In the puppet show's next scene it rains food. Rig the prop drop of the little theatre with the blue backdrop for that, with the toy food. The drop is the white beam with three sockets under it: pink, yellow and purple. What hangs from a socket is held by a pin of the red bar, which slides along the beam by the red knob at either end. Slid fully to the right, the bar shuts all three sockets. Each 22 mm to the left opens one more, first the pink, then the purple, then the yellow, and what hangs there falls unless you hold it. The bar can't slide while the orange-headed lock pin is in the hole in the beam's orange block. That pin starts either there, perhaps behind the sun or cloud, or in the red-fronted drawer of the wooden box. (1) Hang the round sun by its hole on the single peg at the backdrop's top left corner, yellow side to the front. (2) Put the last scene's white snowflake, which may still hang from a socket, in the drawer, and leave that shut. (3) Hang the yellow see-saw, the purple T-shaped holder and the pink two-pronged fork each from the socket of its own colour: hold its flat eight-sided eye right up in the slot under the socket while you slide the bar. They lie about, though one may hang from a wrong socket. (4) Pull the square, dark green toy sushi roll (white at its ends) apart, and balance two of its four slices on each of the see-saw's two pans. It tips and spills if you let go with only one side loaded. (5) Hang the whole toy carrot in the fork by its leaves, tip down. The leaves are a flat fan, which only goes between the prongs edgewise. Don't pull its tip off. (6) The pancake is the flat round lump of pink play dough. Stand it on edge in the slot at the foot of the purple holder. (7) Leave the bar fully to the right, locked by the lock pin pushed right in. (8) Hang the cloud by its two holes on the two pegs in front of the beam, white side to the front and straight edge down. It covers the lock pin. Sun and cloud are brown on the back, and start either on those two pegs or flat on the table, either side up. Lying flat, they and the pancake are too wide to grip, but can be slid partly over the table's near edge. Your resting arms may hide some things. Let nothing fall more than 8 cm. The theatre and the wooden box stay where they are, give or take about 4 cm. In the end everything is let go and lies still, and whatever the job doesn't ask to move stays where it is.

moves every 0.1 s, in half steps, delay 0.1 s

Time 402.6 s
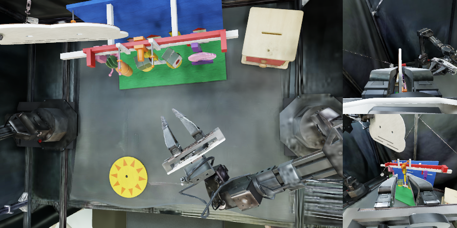C575 R463633256447484583584503554024 L414575284597524506500479598004

R496518491 L529542470482516471497
R496518491 L515558462483512473497
R496518491 L511568459485510476497
R496518491 L509576462486508480497
R497514493 L510556478488506490497
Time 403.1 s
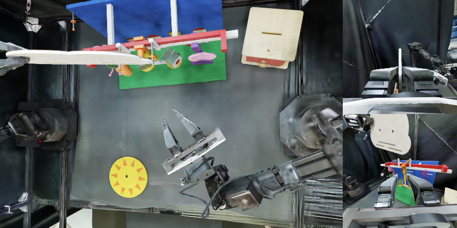C575 R462635256447484583584502554024 L417587276600502494506487599004

R497510494 L515558485490502490497
R498504498 L522570486491500487497
L526584479491500483497
L522560488492502489497
L524556495491498494497
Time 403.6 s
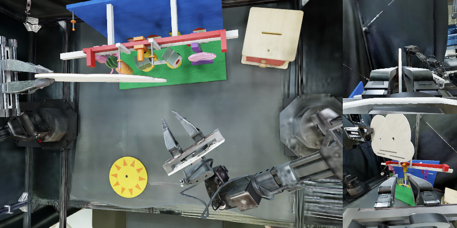C575 R462636255446484583584501555024 L420599270599491493507490599004

L529560505491496496497
L537572501491496496497
L540574498491496496497
L541582502489492496497
L540582505487490494497
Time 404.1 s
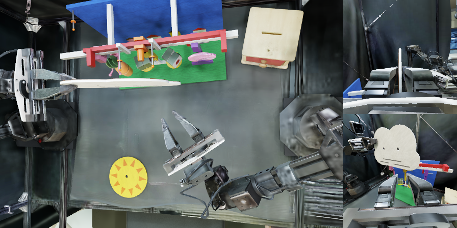C575 R462636255446484583584501555024 L424609270599486497502491600004

L534574506487492494497
L523556516489494496497
L515542524491496496497
L511532526495496497497
L508524523
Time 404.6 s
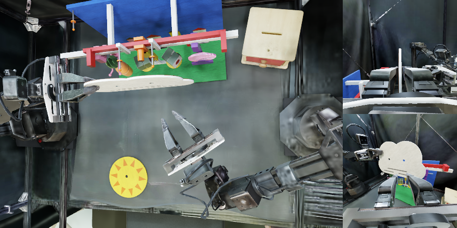C575 R462636255446484583584501555024 L428621272598481503496497600005

L508520521
L508518519
L506516519
L505516515500502500497
L506508509
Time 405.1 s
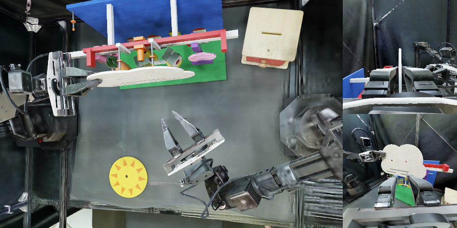C575 R462636255446484583584501555024 L428623276598480505495497600005

L505502505500502498497
L505498503
L505500503
L505500505
L505502503
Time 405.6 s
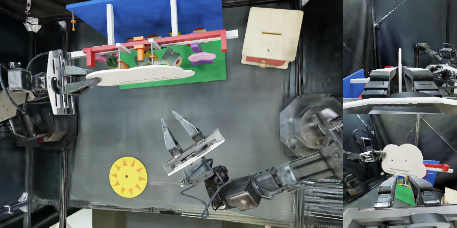C575 R462636255446484583584501555024 L428623276598479504495497600005

L507502503
L507500503
L507502503
L507502503
L507502503
L505500503
L503498504
L502496502
L502496502
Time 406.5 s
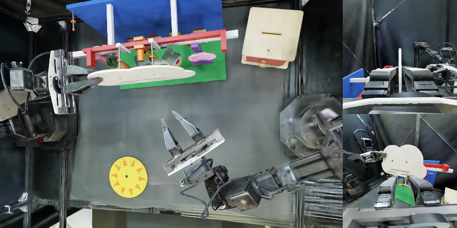C575 R462636255446484583584501555024 L429624276598480504496497600005

L502494500
L502496502
L502496502
L502496502
L502496502
L502496502
L502496502
L502496502
L502496502
L500496502
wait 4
L501500504
L502504508
L500504508
L500502508
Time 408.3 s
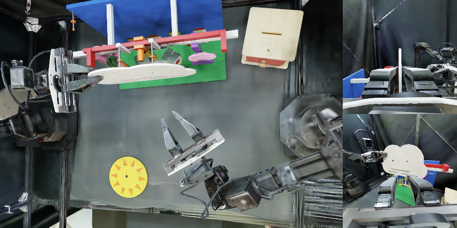C575 R462636255446484583584501555024 L429624278598479504495497600005

L500500508
L500498512
L500498512
L498498513
L498500513
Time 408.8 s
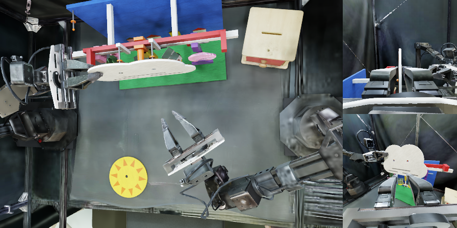C575 R462636255446484583584501555024 L429623279598479504496497600005

L499502516
L499502515
L501500514
L500500512
L500500512
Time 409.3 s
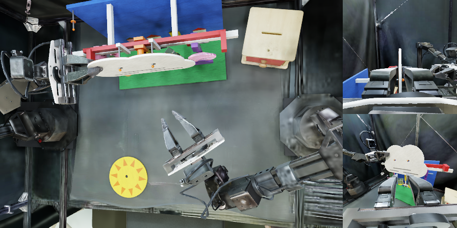C575 R462636255446484583584501555024 L428623283598479504495497600005

L497500505
L495500497500500498497
L497498494
L497500496
L497502494
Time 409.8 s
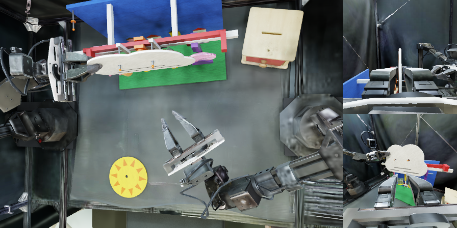C575 R462636255446484583584501555024 L428623284598478504495498600005

L497502496
L497502496
L497502496
L497502496
L497504496
L497504496
L497504496
L497506496
L500504498
L500506498
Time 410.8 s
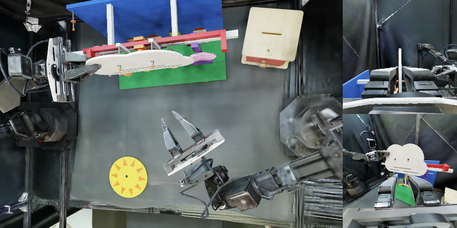C575 R462636255446484583584501555024 L428622283597478504495497600005

L502506498
L502516500
L502526500499500504497
L502524500497500505521
L502518500498500502521
L502512500498500502516
L504512499
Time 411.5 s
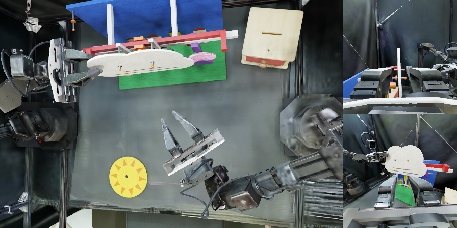C575 R462636255446484583584501555024 L428624284598478504495497600023

L504512499
L504510497
L504510497
L483512497
L462514495
L440518493
L428524498500500502500
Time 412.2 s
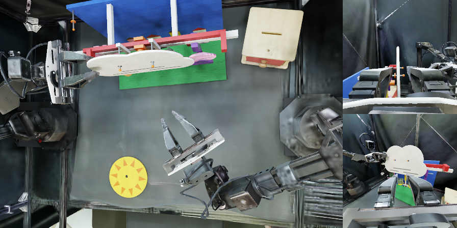C575 R462636255446484583584501555024 L424625283598479504495497600024

L435528490505504507500
L446528486510508512500
L462530473518514519506
L473530464523518524506
L483536454526522528507
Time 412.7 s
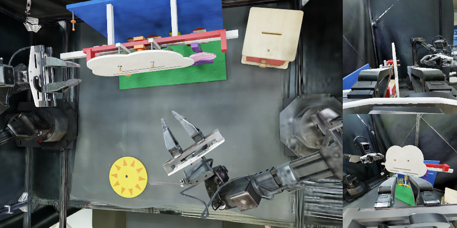C575 R462636255446484583584501555024 L411629278599487495503487599029

L488538449526524530500
L493540444526524530506
L495546444526524532505
L495550442524524532507
L497552442524526530500
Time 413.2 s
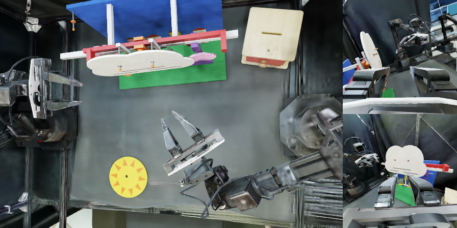C575 R462636255446484583584501555024 L407639266596512477526470592038

L500558447524526530506
L501564451523524532500
L502568455523524532506
L504570458523524532500
L505572460523524532506
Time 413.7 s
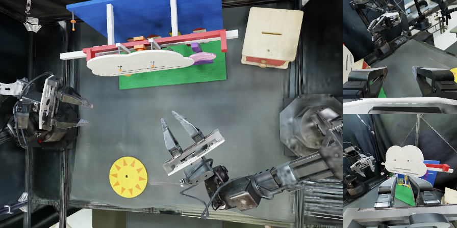C575 R462636255446484583584501555024 L406653254584539463551463578047

L505572462522524530500
L505572462522524530506
L507574464522524530505
L507572462524526528505
L507574462524526528500
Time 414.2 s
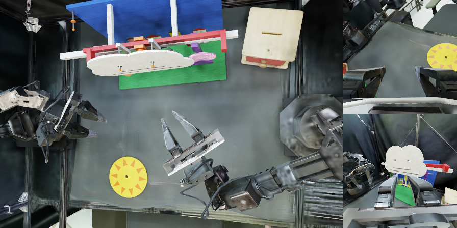C575 R462636255446484583584501555024 L405667246567561457571465561055

L507574460524526528500
L505574460524526528500
L505572460526526528500
L505570460526526528500
L505570460525526526500
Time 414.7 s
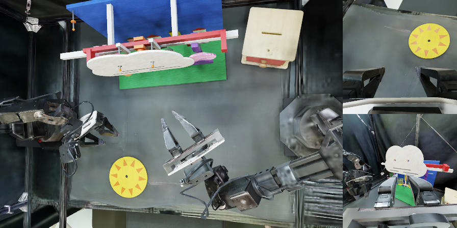C575 R462636255446484583584501555024 L405685237539583459590475536056

L502570459525526526500
L501570461527526525500
L501570463527526525500
L500570467527526523500
L501572471527526523500
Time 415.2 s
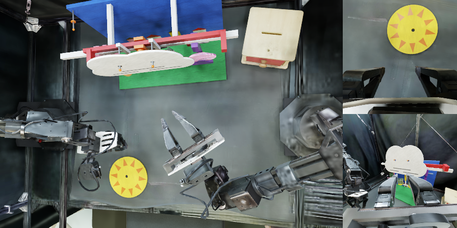C575 R462636255446484583584501555024 L404699229515594470598489515056

L502568477524522520500
L504560481519518515500
L504538489512510508500
L505532493505506503500
L503530495502502502500
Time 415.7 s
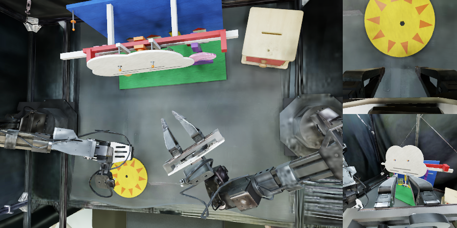C575 R462636255446484583584501555024 L403712226498598482600502500056

L503524495
L497522494
L495520497
L491518498
L494518499
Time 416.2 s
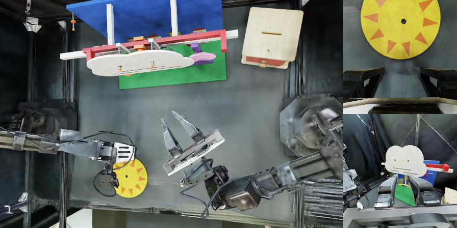C575 R462636255446484583584501555024 L403716225498598483600502501056

L493518497
L493516497
L493514497
L494516499
L500510498
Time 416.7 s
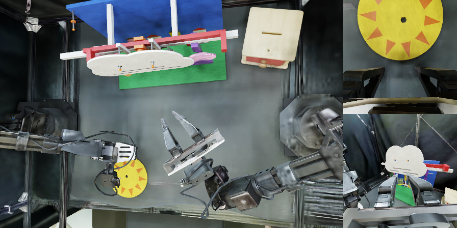C575 R462636255446484583584501555024 L403719225498598483600502501056

L504504497
L502504498
L500506498
L500504498
L500504498
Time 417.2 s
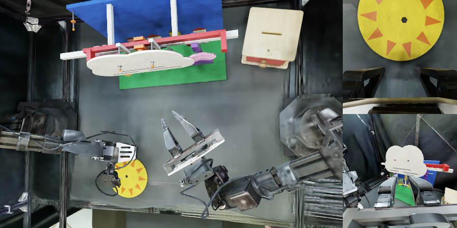C575 R462636255446484583584501555024 L403719225498598483600502500056

L500506498
L500506498
L498506498
L498506498
L498506498
L498506498
L498506498
L500504500
L498504500
L501498494
L500492490500500498500
L501492482
L501492475
L503496471
L506498468
L506498468
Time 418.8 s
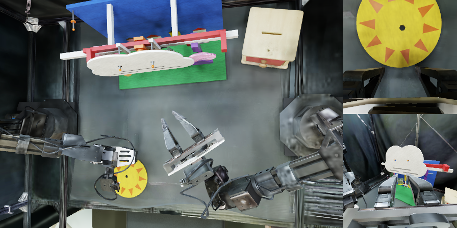C575 R462636255446484583584501555024 L403719220498598483600503500057

L508498466
L505498464
L505498462
L505498462
L503500463
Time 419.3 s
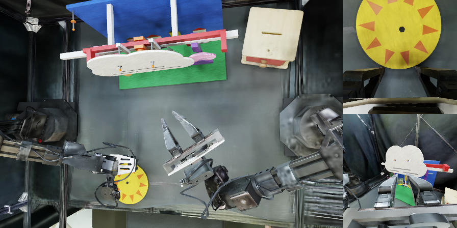C575 R462636255446484583584501555024 L403719214498598483600502500057

L503500461
L501500461
L501500461
L501500461
L501500461
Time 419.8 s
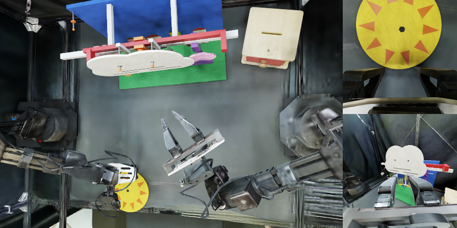C575 R462636255446484583584501555024 L404719206499598483600501501057

L501500463
L499500474
L499500476
L500500478
L499500476
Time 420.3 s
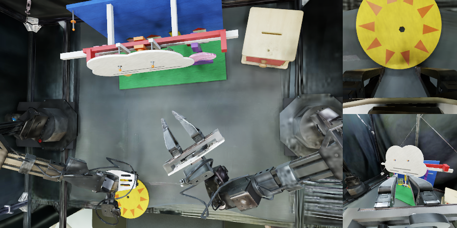C575 R462636255446484583584501555024 L404719201499598483600501501057

L498500480
L498500480
L498500480
L498500478
L497500484
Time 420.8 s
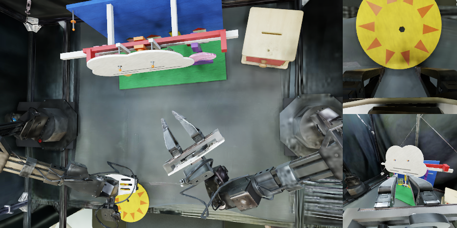C575 R462636255446484583584501555024 L404719198499599483600501501057

L498500488
L498500492
L498500492
L498500492
L499500494
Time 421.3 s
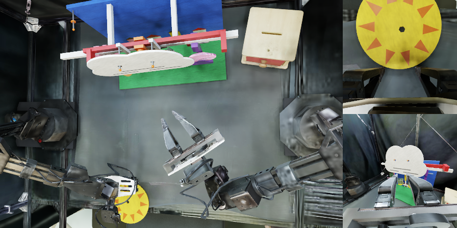C575 R462636255446484583584501555024 L404719197499599483600501500057

hold
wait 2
L503482506
L505466513
L507446513501500494500
L514428510500498488500
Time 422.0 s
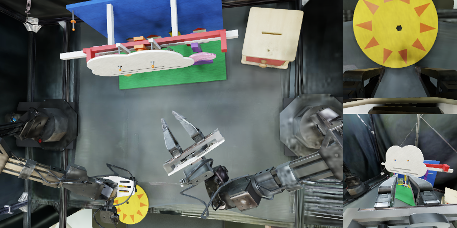C575 R462636255446484583584501555024 L402717198497599484600503499057

L513432504504494479493
L506446501509492472493
L506454491511492463487
L506460489514494459490
L511460484514494455486
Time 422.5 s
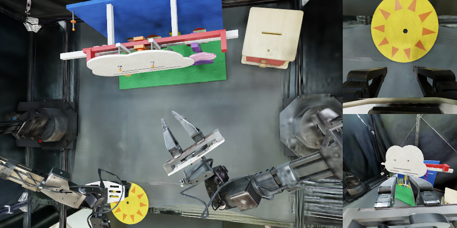C575 R462636255446484583584501555024 L404707196518598492598483506043

L515460483514494455490
L515460483514494455486
L515462481516494454491
L513468483516494454487
L513472483518496454491
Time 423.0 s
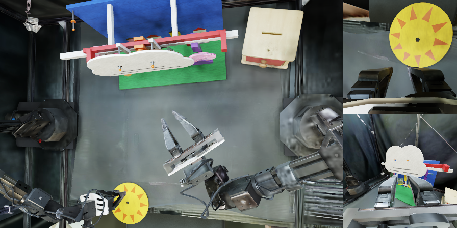C575 R462636255446484583584501555024 L406701191546589503588454510024

L516476487518496454487
L516474489516496454491
L517472491513496453493
L515474491513496453500
L515472491513496453495
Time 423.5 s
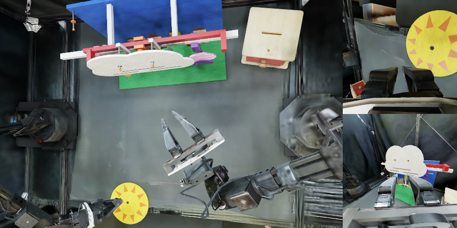C575 R462636255446484583584501555024 L408696186574566514565425508003

L513472491511494451500
L512470490509494451500
L513468483509494449500
L511470482507494450500
L511468482507494450500
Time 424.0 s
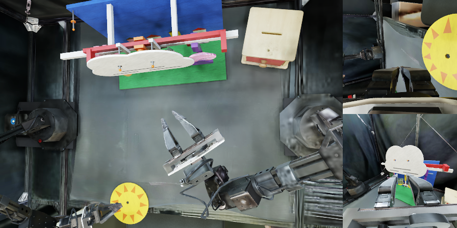C575 R462636255446484583584501555024 L409693184590539521539408505000

L509474482505494452500
L506478480505494452500
L506490478505494460500
L505496473502496467500
L505510464498498480500
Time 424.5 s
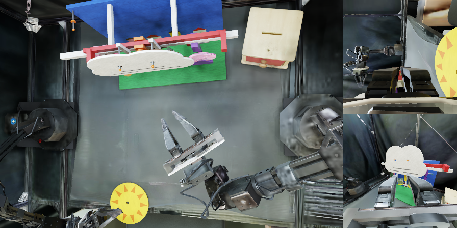C575 R462636255446484583584501555024 L410692178596507526507400500000

L504520458497498486500
L504532458497498493500
L503538463497500494500
L504540467495500495500
L504538469495498495500
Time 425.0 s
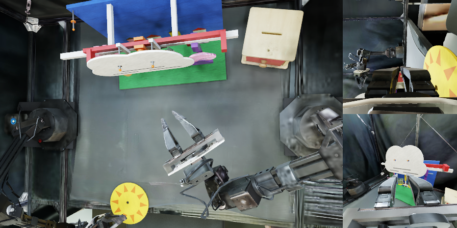C575 R462636255446484583584501555024 L409701171596503526504400499000

L504522456495498495500
L504508446
L505496442497500496514
L505492442497500496506
L504502458497498494511
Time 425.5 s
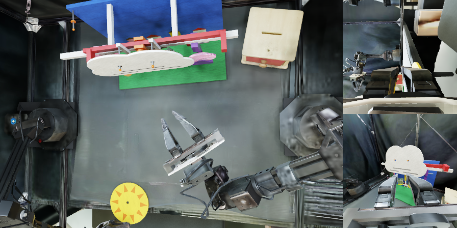C575 R462636255446484583584501555024 L409709160596503526503400500005

L505510473497498494507
L506516487497498496521
L507512495495498497516
L507508497495500497509
L506500499495500495500
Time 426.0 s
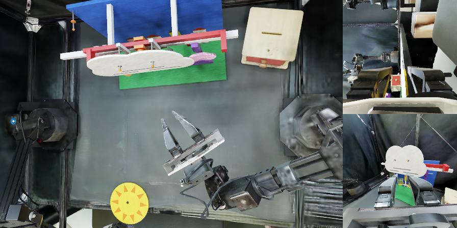C575 R462636255446484583584501555024 L409716156596503527503400499028

L508496498495500495510
L507494497495500495510
L507494497495500495506
L507494497495500495500
L508492498495500495500
